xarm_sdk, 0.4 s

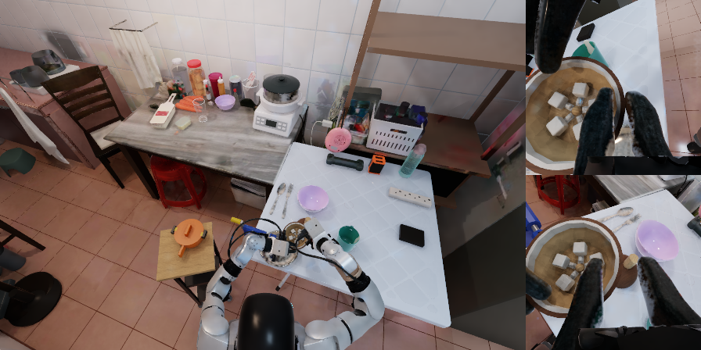R 358 -141 227, 77 35 -53, 53 -82 23, 27. L 303 -97 183, 7 -91 -41, -88 14 -46, 9. Camera -66 -7 1034, 65 4 -76, 4 -100 -2
right.set_servo_cartesian([358.0, -141.5, 226.7, 156.4, -54.6, 52.6])
right.set_gripper_position(324)
left.set_servo_cartesian([302.9, -96.7, 183.2, -131.5, -52.1, -141.0])
left.set_gripper_position(112)

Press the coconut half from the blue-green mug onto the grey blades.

right.set_servo_cartesian([353.4, -148.0, 251.6, 184.7, -66.1, 28.9])
right.set_gripper_position(330)
left.set_servo_cartesian([310.1, -72.2, 207.3, -129.8, -56.8, -141.8])
left.set_gripper_position(0)
